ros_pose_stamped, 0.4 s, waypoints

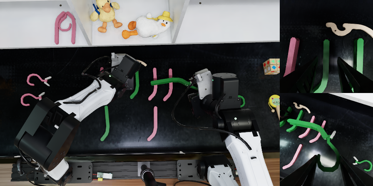R 244 -210 138, 48 16 -86, 34 -94 2, 46. L 347 50 21, 44 0 -90, 0 -100 -1, 41. Camera 67 -9 891, 24 -2 -97, -2 -100 1
right_pose: {position: {x: 0.2445, y: -0.2104, z: 0.1379}, orientation: {x: -0.950, y: -0.171, z: -0.258, w: 0.036}}
right_gripper: {position: 0.0461}
left_pose: {position: {x: 0.3473, y: 0.0502, z: 0.0211}, orientation: {x: -0.974, y: 0.002, z: -0.225, w: 0.002}}
left_gripper: {position: 0.0411}

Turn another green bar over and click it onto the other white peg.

right_pose: {position: {x: 0.2441, y: -0.2100, z: 0.1382}, orientation: {x: -0.950, y: -0.170, z: -0.259, w: 0.036}}
right_gripper: {position: 0.0006}
left_pose: {position: {x: 0.3451, y: 0.0512, z: 0.0180}, orientation: {x: -0.975, y: 0.002, z: -0.222, w: 0.003}}
left_gripper: {position: 0.0000}
